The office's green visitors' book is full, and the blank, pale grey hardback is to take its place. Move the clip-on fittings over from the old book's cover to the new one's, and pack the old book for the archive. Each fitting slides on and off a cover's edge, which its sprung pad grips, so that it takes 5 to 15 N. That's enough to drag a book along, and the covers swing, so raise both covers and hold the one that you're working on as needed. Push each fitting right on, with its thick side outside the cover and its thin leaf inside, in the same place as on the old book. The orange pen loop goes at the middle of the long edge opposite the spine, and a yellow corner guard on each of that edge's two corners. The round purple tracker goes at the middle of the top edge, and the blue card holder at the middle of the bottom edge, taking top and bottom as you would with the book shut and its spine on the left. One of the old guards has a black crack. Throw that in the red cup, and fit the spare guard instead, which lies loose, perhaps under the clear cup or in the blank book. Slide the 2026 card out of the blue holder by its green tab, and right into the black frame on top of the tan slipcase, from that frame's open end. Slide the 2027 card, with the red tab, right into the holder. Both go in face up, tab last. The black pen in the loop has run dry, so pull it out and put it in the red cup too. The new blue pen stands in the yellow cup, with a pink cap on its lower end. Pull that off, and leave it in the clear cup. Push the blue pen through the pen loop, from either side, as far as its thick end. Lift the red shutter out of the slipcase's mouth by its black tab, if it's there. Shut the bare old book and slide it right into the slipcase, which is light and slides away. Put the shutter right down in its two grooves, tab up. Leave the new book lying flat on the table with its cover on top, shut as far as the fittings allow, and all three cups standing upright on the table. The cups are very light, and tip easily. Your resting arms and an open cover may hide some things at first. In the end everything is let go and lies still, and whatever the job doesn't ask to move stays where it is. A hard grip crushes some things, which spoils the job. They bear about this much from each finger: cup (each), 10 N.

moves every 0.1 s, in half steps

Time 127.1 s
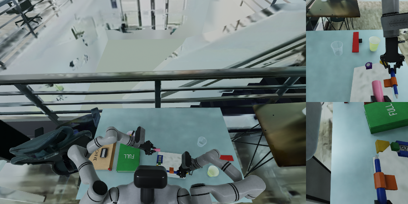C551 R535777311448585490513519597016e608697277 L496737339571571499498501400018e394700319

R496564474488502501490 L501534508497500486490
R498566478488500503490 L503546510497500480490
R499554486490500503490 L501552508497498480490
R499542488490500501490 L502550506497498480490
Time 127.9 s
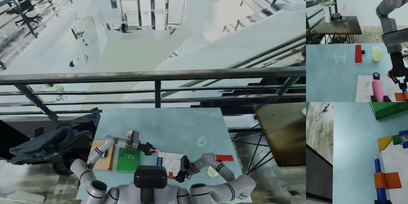C551 R534793306447582481514530594016e605708279 L497753343586552499498502400018e393721305

R502498498500498500514 L504528502497500486490
R502496498 L504526500497500488490
R504496498500500498506 L504522500497500490490
R506496498 L504518500497500490490
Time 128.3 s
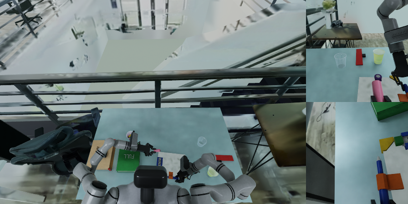C551 R534792305446582481513531594027e605707278 L497758344589545499498501400018e395726301

R516484503 L502516500497500492490
R527470510 L502514500497500492490
R531464510 L502512500497500492490
R531464510e508478493 L504512498498500494490
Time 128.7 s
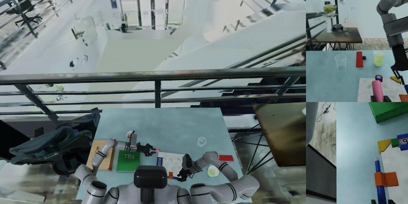C551 R537786306446582481513530594026e606703278 L497761345591541499498501400018e397729299

R508462525506498504500 L504506498
R487462539509498511500
R475460546511498513500
R474460548513498513500
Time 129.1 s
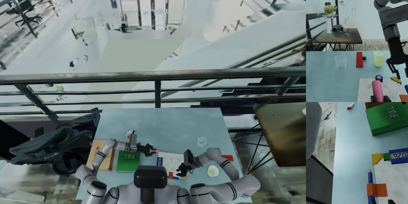C551 R534778314440579486510525596026e606702279 L497761345592540499498500400018e398730299

R473460546513498513500
R474460548511498513500
R474460548511498513500
R472460548513498515500
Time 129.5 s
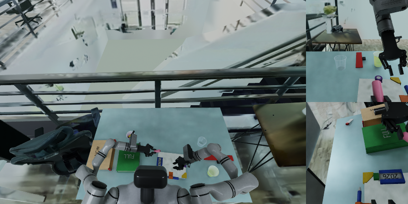C551 R528769323433573491507518598026e605703283 L497761345592540498498500400018e398730299

R473460546513498515504
R473460546511498513500
R471458546511498513500
R471458546513498513500
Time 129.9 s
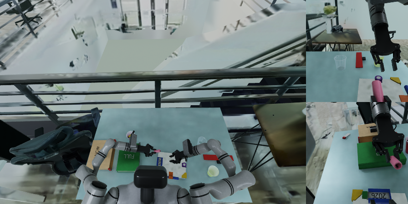C551 R523762331426567496504511599029e604705286 L497761345592540498498500400018e398730299

R484476527509498507500
R486480525507498508500
R484476529507498508500
R482474531509498509500
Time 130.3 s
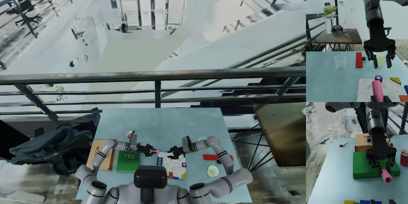C551 R519756338421562499503505600030e602706290 L497761345592540498498500400018e398730299

R491484517504498506500
R495488512502500504500
R493488515504500504500
R491488517
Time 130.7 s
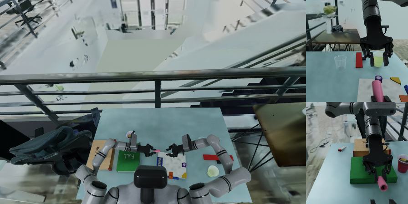C551 R517754340419559500502503600030e601707291 L497761345592540498498500400018e398730299

R493488515504500502500
R495488514504500504500
R497490514e492510507
R495492512504500502500
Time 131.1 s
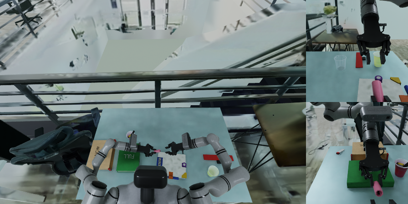C551 R516752343418557501502501600030e600708293 L497761345592540498498500400018e398730299

R495494508
R498498506
R502498506
R504500504
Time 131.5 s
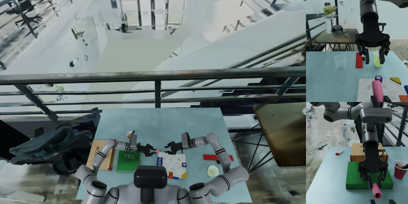C551 R515751344418557501502500600030e599709293 L497761345592540498498500400018e398730299

R504500502
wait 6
R482514501
R466524503500498498500
R470518500
R472512502
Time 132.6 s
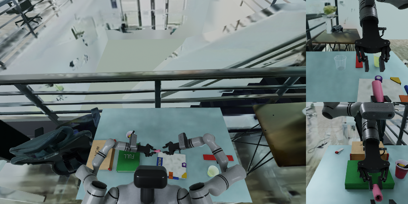C551 R511754344419558501501500600030e598710295 L497761345592540498498500400018e398730299

R474516500
R472516498500500498500
R478512500
R484506501
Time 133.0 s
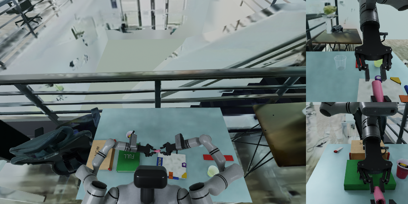C551 R507757345419559501502500600030e596712296 L497761345592540498498500400018e398730299

R488506501
R486508499
R484510499
R484508499
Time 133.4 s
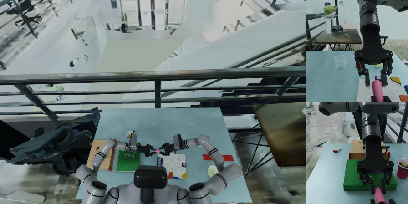C551 R504759345419559501502500600030e595713297 L497761345592540498498500400018e398730299

R486506499
R492504499500500500470
R494502498500500500470
R496500500500500500481
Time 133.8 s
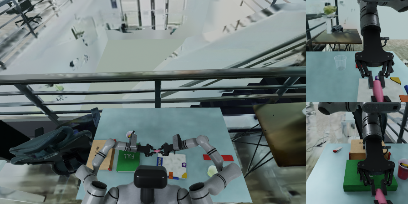C551 R503759345419559502502500600018e595713297 L497761345592540498498500400018e398730299

R498500500500500500482
R498500500500500500482
R498500500500500500482
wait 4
L500498500500500498515
L500498500500500498515
L500498500500500500512
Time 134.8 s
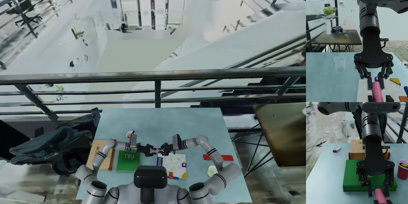C551 R503759345419559502502499600018e595713297 L498761344592539498498500400029e398730299

hold
hold
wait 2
R518486499 L476492502
R538474499 L454482501
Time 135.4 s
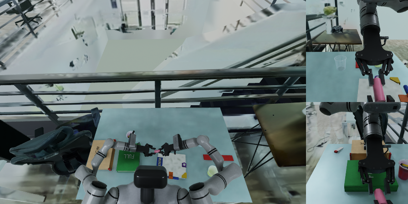C551 R505757344419559501501500600018e595712297 L495760345592539498498500400031e396729298

R559478510504494494490 L438480501496494504500
R567490515507490487490 L432484497493488509500
R566498523511486481490 L428492497487480513500
R564508523512482479490 L426498500483474517500
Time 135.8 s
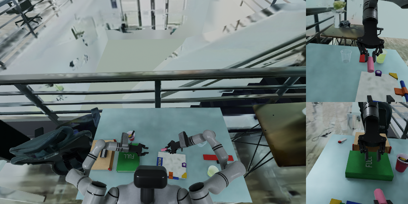C551 R518756347425566498492495600018e597706300 L482757344589545505509493401031e387724293

R564512525512480477490 L428502501482472521500
R566514525512482477490 L430504501482470521500
R564512527512482477490 L430504501484470521500e463464465
R566512525512482477490 L430504501484470521500e468464470
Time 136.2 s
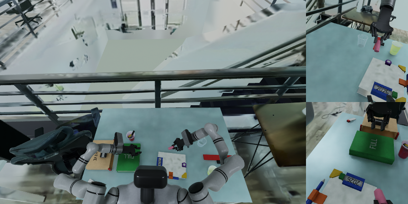C551 R530759352437577494477488597018e595700306 L468757345579559516532482407031e379716286

R564510525512480477490 L432504499482472521500
R566512525512482477490 L432504499482472521500
R564512527512482477490 L430502499484472521500
R566512525512482477490 L430502499484472521500
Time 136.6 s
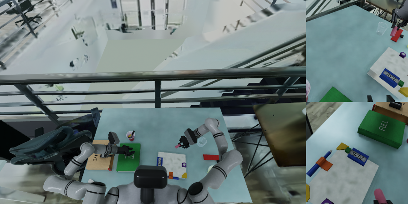C551 R544762357451587494461485591018e592694310 L455757345566572522554476419031e373706283

R564512525512482477490 L430502499482472521500
R564512525512482477490 L432502499482472523500
R564512527512482477490 L434500499482472523500
R566510527512482477490 L434500499484474521500
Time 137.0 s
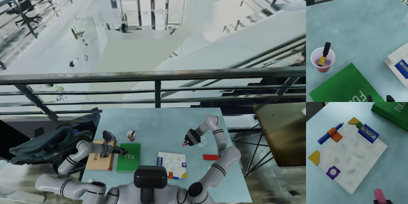C551 R556765362466594496446484583018e590691313 L441757345549584523573475437031e370696283

R566512525512482477490 L432500499484474521500e497462512
R566512527512482477490 L432502499482472521500
R552508522511486481490 L432502503482472521500
R537504517509490487490 L430504501482472521500
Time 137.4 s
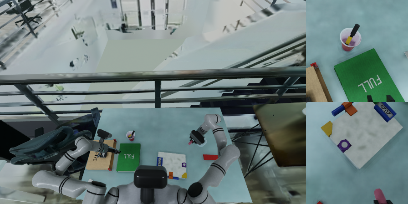C551 R567767366479598500435486575018e590689314 L427758344532593520588479457031e370688286

R546508519509486485490 L428506501482472521505
R562512521510484479490 L428510501481474519505
R566512525512482477490 L430514503483474519507
R566512527514482477490e507510491 L430518503483474517505
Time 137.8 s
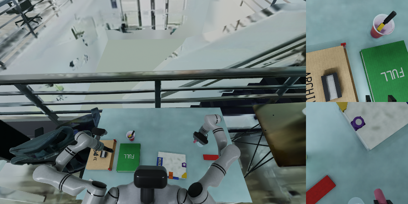C551 R579769370493600506424491565018e590688313 L413761345516598512597487477037e371684291

R570514525514482477490e511512487 L434524505485478515510
R566514521512482479490 L438530505487480513508
R541508513507490487490 L466520503493490509505
R531510510505494490490 L472520502494492506509
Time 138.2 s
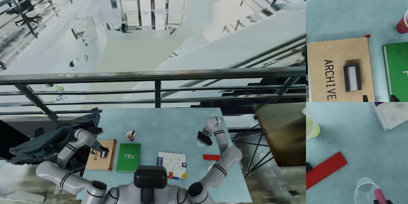C551 R588771374503599513418495557018e592690312 L402765345507600507599494488046e372684294

R527514510505492490490 L470522504494492504508
R531514508503494490490 L466524501492492505506
R520510504504496494490 L480516501494494504500
R512508503 L486514501496496504508
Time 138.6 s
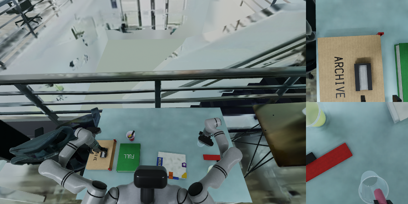C551 R593774376508598516415498553018e593691311 L396769346503600503600497494055e373686296

R510508501 L486514501496496502507e504516506
R510508501500498498490 L486514499496496502505e502516506
R508510501 L490510501
R506508502502500498490 L490510501498496500500
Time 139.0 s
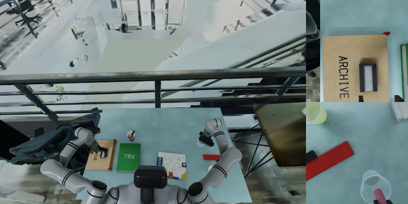C551 R594775376509598516414499552018e593692311 L394770347501600502600499496061e373688296

R506506502 L488510499496496502500
R508506499502498498490 L488512499496496502500
R508506499 L494508500
R506504500 L498504498
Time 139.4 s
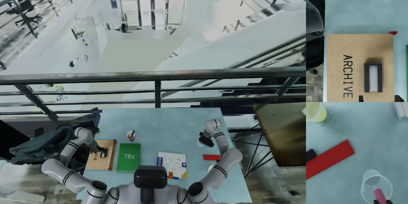C551 R594776376509598517414499551018e593692310 L391772347500600500600500499061e374688297

R504500500
hold
hold
R504500500
R504500500
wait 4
R500520500
R500540500
R498556498
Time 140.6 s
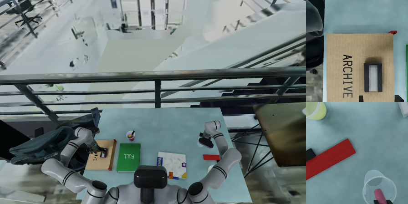C551 R595781377510598518414499551018e593695310 L391772347500600500600500499061e374688297

R496558498
R496556498
R496554498
R496532498498500500514
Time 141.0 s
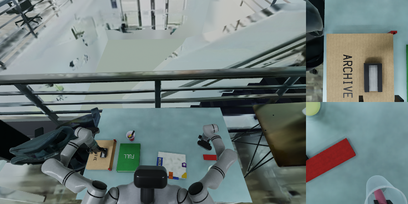C551 R595791376510598518414500551018e591700310 L391772347500600500600500499061e374688297

R494512498498500500508
R496500502500498500506
R496500502
hold
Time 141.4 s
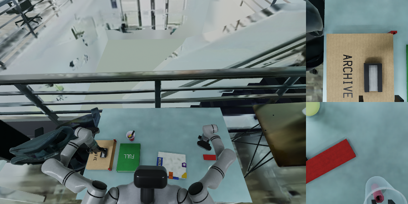C551 R595792376510598517414500551026e590700311 L391772347500600500600500499061e374688297

hold
R496470500
R498440500
R488426501500504504500
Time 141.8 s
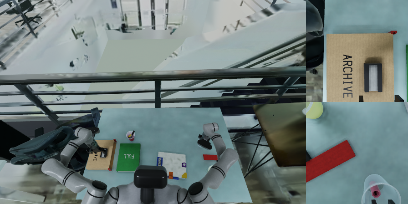C551 R594785376510598517414500551026e591697311 L391772347500600500600500499061e374688297

R476430496496508506500
R476452498498506504500
R462474495497510508500
R443490486493514513500
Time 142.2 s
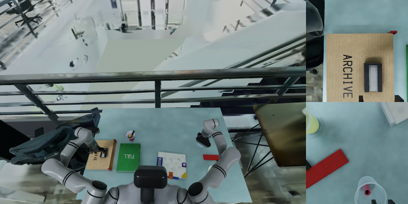C551 R588777374506599513419497558026e591693312 L391772347500600500600500499061e374688297

R427494485493516515500
R425498486491516515500
R427498485491516517500
R425496486493516517500
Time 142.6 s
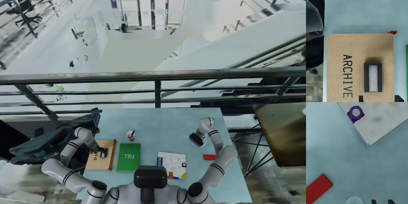C551 R574776371497600507427493568026e589694314 L391772347500600500600500499061e374688297

R427496483493516515500
R427496483491514515500
R427498483491514517500
R427498483493516517500e486522507
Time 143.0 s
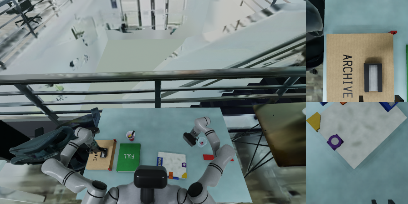C551 R559776368487599503437489577026e586696316 L391772347500600500600500499061e374688297

R427498483493516515500
R430504481491514513500
R430504481491514515500
R427502483493514515500
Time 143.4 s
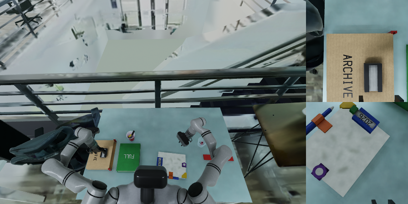C551 R545776365478597500448488585026e584700317 L391772347500600500600500499061e374688297

R429504483493516515500
R429504483493514515500
R428506481493514515505
R426508481493514515505
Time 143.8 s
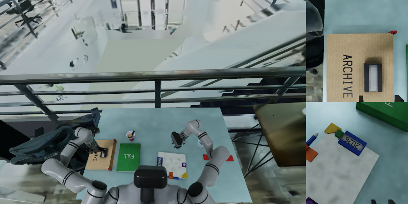C551 R531777361468595498460488591028e582703317 L391772347500600500600500499061e374688297

R428510481493514515507
R430510481493514515500
R430512481493514513505
R430514481493512513500
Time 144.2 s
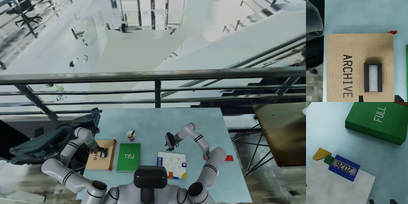C551 R519779358461592497470490595034e580708317 L391772347500600500600500499061e374688297

R430516481493512513506
R432518481493512513505
R432518481495512512507 L501518510
R432520481495512510505 L501536520
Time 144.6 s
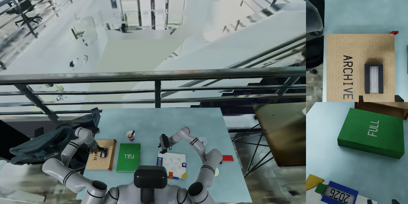C551 R504783355452588498481492598042e576715315 L391775348500600500600500499061e375690298

R432520481495512510507 L504542524
R432518481495512510505 L506540524
R432520479493512511507e469540486 L505536518
R432520479493510513505e467542484 L505534514
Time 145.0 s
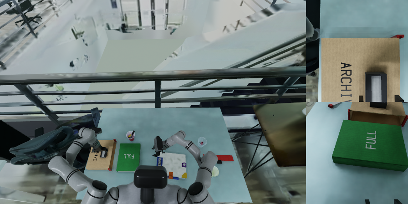C551 R492786352447585499489495599048e571720314 L392782351500600500600500499061e377694301

R430520479495512512507 L503528510
R433520483495512510505 L501526508
R435522483495510510506 L500522506
R441524486495510508500 L502518504
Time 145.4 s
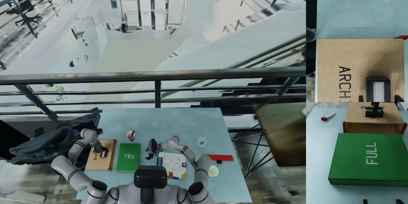C551 R479790349440580500498498600056e565727311 L392787353500600500600500499061e378698302

R461518489496506504500 L502510502
R471520494 L500510502
R476524498 L498510502
R476522496500500502500 L498508500
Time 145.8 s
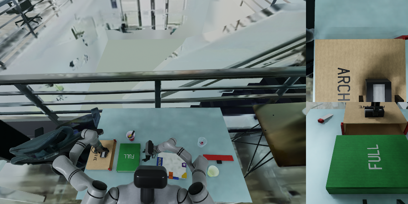C551 R471795347439579501501500600058e560730310 L392789353500600500600500499061e379699303

R482512497 L500506500
R488512499 L498506498
R490512501 L498506498
R488512499e497492508 L498504498
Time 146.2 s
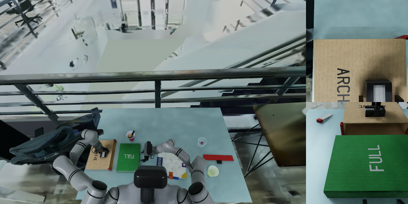C551 R469798347438579501501500600058e558731310 L392790353500600500600500499061e379699303

R488510499e499490510 L498504500
R490510503 L498506500
R492510503 L498506500
R494506498
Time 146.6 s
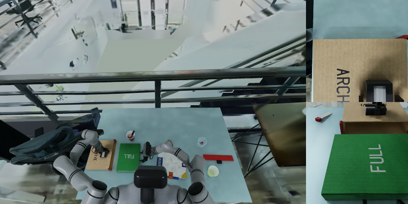C551 R467800347438579501501500600058e557730311 L392791353500600500600500499061e379700303

hold
hold
hold
L500500498498500500495
L500500498498500500495
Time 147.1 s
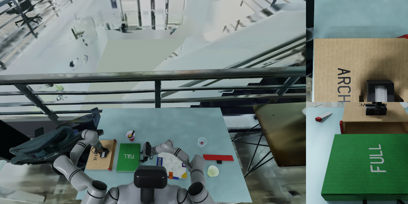C551 R467800347438579501501499600058e557730311 L392791353500600499600500499059e379700303

L502498500500500500495
L502498502500500500495
L500500502500500500495
L498500500500500500495
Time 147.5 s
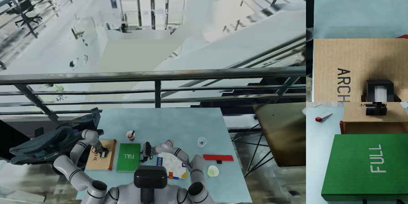C551 R467800347438578501501499600058e557730311 L392791353500600499600500499053e379700303

L500500500500500500495
L500500500500500500495
L500500500500500500495
L500500500500500500495
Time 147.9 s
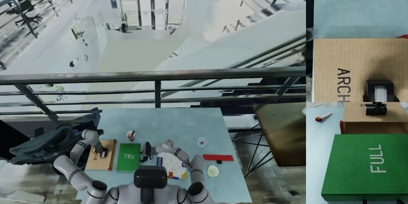C551 R467800347438578501501499600058e557730311 L392791353500600499600500499046e379700303

L500500500500500500495
L500500500500500500495
L500500500500500500495
L500500500500500500495
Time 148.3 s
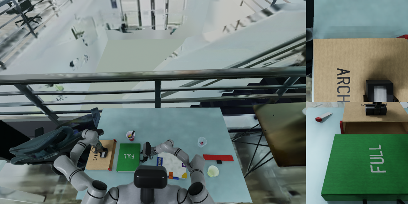C551 R467800347438578501501499600058e557730311 L392791353500600499600500499044e379700303

L500500500500500500508
L515500491
L529500482
L534502475
